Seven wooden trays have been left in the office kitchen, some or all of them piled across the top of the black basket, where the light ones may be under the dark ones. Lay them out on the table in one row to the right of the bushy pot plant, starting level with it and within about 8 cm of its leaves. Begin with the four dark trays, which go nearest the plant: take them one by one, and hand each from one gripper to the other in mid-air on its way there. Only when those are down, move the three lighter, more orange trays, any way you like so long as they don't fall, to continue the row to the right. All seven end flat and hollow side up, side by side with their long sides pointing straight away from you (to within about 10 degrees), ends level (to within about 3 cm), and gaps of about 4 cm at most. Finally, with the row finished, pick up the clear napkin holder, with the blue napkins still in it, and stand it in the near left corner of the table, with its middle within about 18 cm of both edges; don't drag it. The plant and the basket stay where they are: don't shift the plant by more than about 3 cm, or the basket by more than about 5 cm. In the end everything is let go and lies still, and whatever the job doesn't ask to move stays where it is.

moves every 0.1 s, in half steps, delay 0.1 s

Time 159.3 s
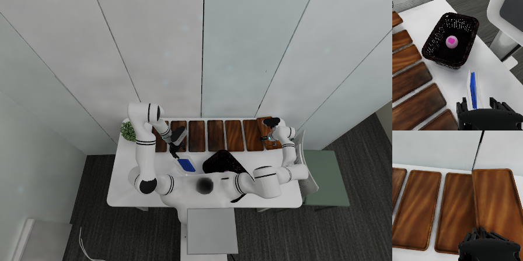C563 R609812394495594533599500512006e606732314 L474776354532593480446500416049e454652346

R522512513500510500496
R515508509500506500496
R511508508500504500496
R511512506500504498496
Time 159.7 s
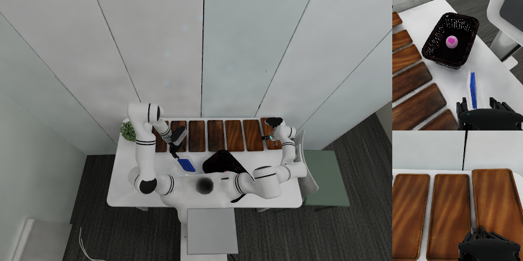C563 R613815396498594534600501505006e605732316 L474776354532593480446500416049e454652346

R507512504
R505510503500502500496
R505510503
R505508503500502500496
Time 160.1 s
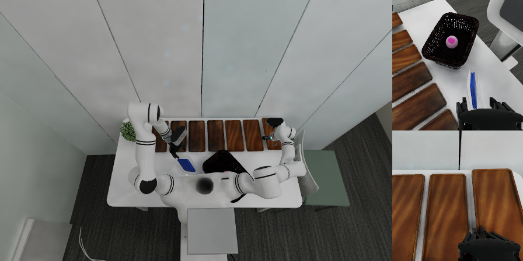C563 R615817396499594534600500503006e605732317 L474776354532593480446500416049e454652346

R505508505
R504506503
hold
hold
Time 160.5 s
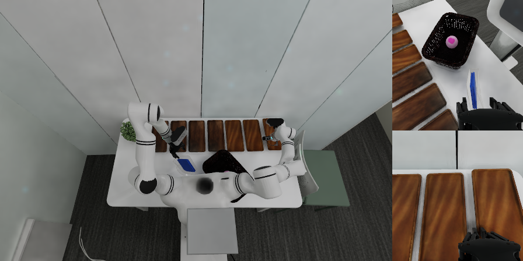C563 R616818397499594534600500501006e604733318 L474776354532593480446500416049e454652346

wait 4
R500508502
R498518502502502500496
R498522502
R500524498
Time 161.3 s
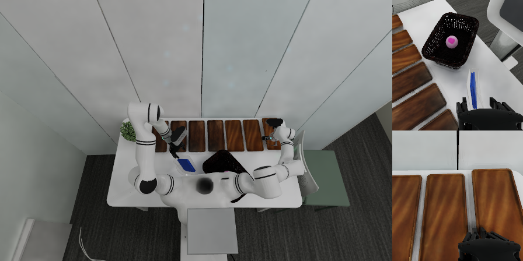C563 R615820398499594535600500501006e603733319 L474776354532593480446500416049e454653346

R500518498 L504506501493500505500
R498514500 L508514502488500508500
R500508498500498500514 L511524496481504513500
R500504498500498500509 L514530493476504516500
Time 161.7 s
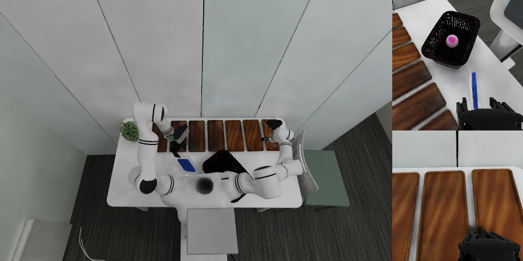C563 R615824398499594535600501501007e602734319 L476777356529593475447494415049e458657348

R500500500500500500505 L517540485477504514500
L514548480477504514500
R503486496 L512556472484504511500
R503472496 L509564463491502506500
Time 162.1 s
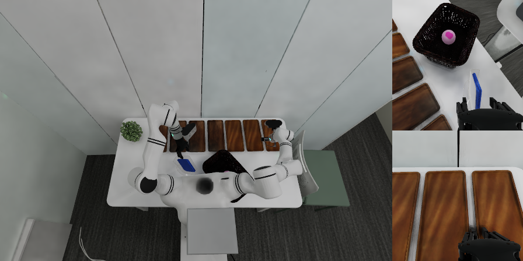C563 R615823398499594535600501502014e603734319 L479786355519590462447477418049e467670352

R520462490500500500504 L508552471
R536460481 L508538481
R556464474 L504518489498500500460
R563468472 L500506492498500500460
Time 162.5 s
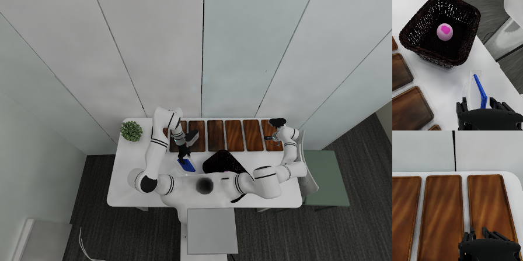C563 R619816396498593536600501502017e606731316 L481795350517590459447473419043e470677353

R556476472 L500500498500500500463
R556480472 L500500498500500500480
R561478471 L498500498500500500480
R545484478 L498500498500500500481
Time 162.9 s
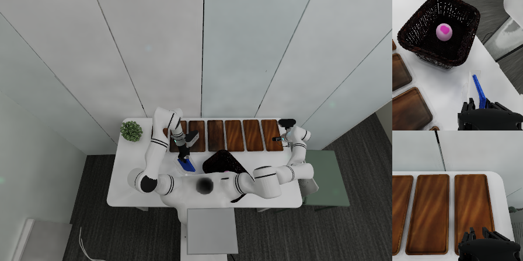C563 R630810392498593536600501503017e611727314 L481795350518589459447473420021e470678353

R532490482
R532490482
R525492485 L500492500
R509498494 L500484500
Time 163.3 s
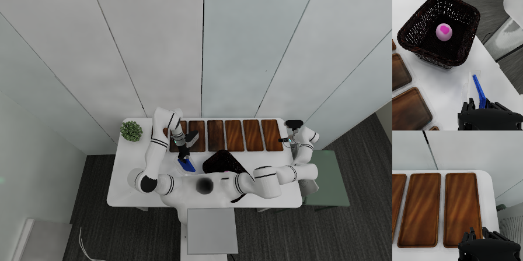C563 R637808389498593536600501502017e613725313 L481795349517589459447473420021e469677353

L484474497
L467468489
L447476488
L437484488
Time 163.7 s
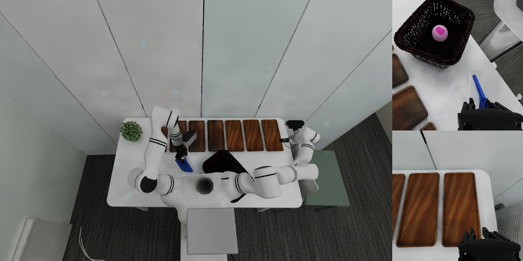C563 R638808388499594535600501502017e613724313 L476791347517589458446473420021e467673353

L443490489
L445492487
L438494486
L438496486
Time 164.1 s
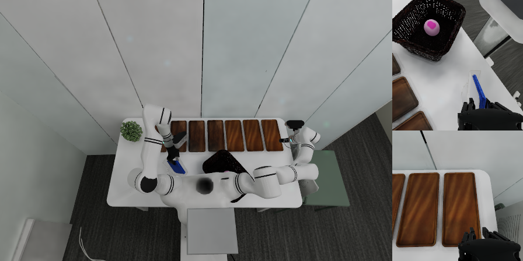C563 R638808388499594535600501502017e613724313 L464789344517589459446474420021e461669353

L442496484
L436496481
L438498484
L440498484
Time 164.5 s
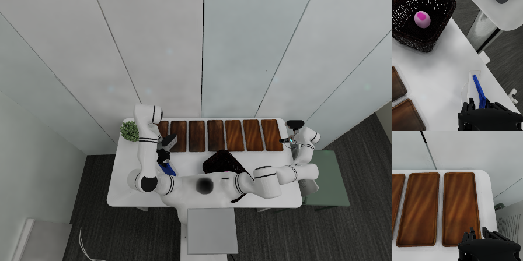C563 R638808388499594535600501502017e613724313 L451788341517590459446474420020e452668354

L436496481
L438498482
L440498482
L434496481
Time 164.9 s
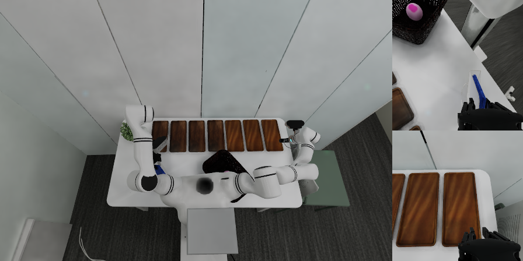C563 R638808388499594535600501502017e613724313 L439788337517590459446474420020e444667354

L438496482
L440498482
L434498481
L436496481
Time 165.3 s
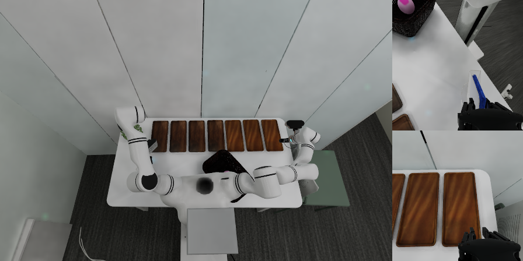C563 R638808388499594535600501502017e613724313 L426788334517590459446474420020e435668353

L441496480
L437496479
L437498479
L439498478
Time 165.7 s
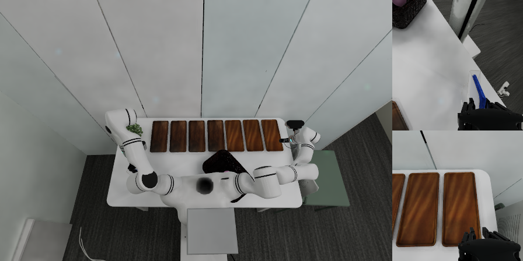C563 R638808388499594535600501502017e613724313 L412787330517590459446474420020e427670351

L435496477e467522491
L437496477e473522495
L453500482
L460500486
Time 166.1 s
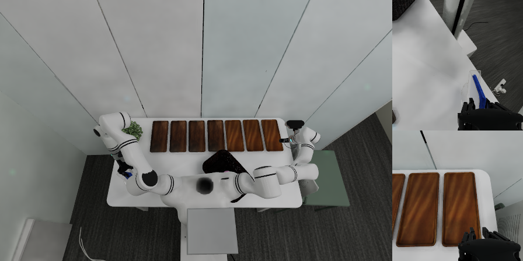C563 R638808388499594535600501502017e613724313 L400787326517590459446474420020e420673349

L460500486
L468500486
L478500487
L483502493
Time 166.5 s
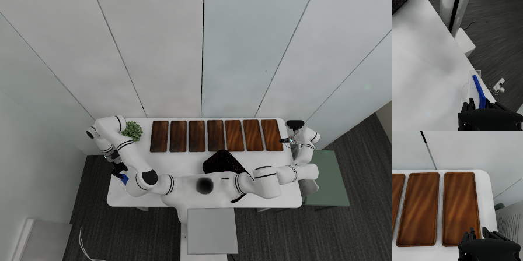C563 R638808388499594535600501502017e613724313 L393787324517590459447474420020e415676347

L487504495
L489506494
L491504494
L491504496
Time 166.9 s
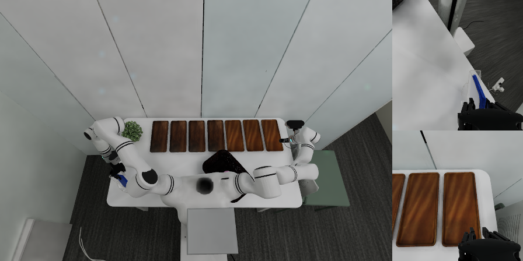C563 R638808388499594535600501502017e613724313 L390788323517590459447473420020e413678346

L491506496
L493506496
L496502497
hold
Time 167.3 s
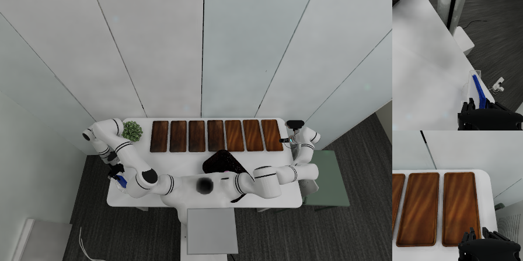C563 R638808388499594535600501502017e613724313 L388789322517590459447473420020e412680346

hold
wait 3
L500508500
L500516500
L500514498
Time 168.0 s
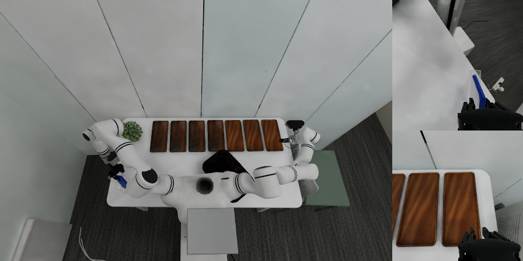C563 R638808388499594535600501502017e613724313 L388790323518589459447474420020e412681345

L498512498
L498512500
L498514502
L498510500
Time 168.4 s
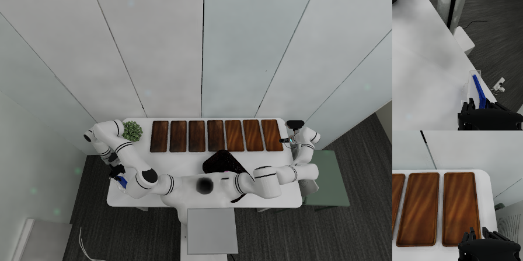C563 R638808388499594535600501502017e613724313 L388793322518589459447474420020e411683346

L498510500
L500510500
L500508500500500500526
L498502500500500500526
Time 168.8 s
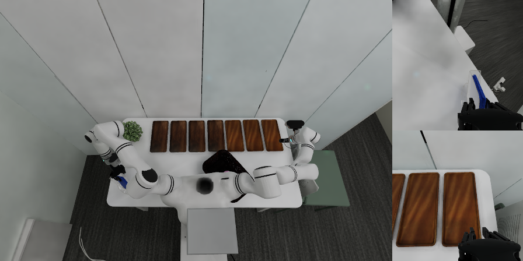C563 R638808388499594535600501502017e613724313 L388795322518589459447474420022e411685346

L498500500500500500520
L500500500500500500505
hold
hold
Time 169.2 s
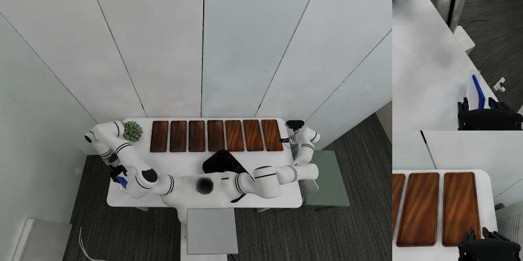C563 R638808388499594535600501502017e613724313 L388795322518589459447474420044e411685345

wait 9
L496482509
L492464519
L485444526
L484430527504500499500
L481424523514500493500
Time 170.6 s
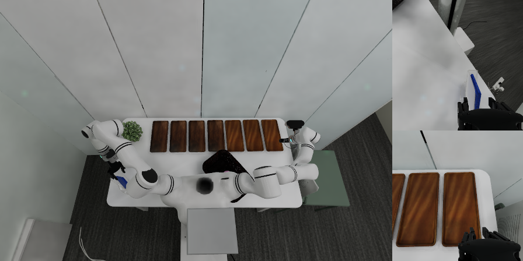C563 R638808388499594535600501502017e613724313 L387786326518589459446474420045e411681345

L481424515519500487500
L482438507516498491500
L487454504514496493500
L493476503507498495500
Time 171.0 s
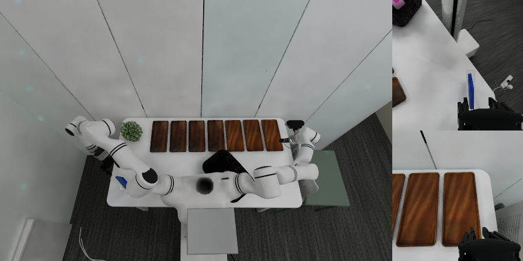C563 R638808388499594535600501502017e613724313 L383773329524592469444487418045e407672339

L496494499
hold
hold
hold
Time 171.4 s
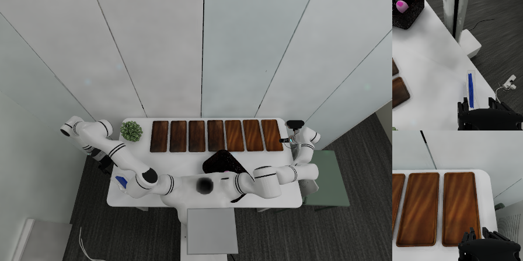C563 R638808388499594535600501502017e613724313 L383771329526592471445489417045e405671337

hold
hold
hold
hold
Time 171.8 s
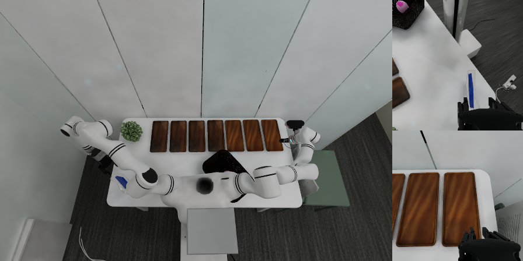C563 R638808388499594535600501502017e613724313 L383771329526592471445489417045e405671337

hold
hold
hold
hold
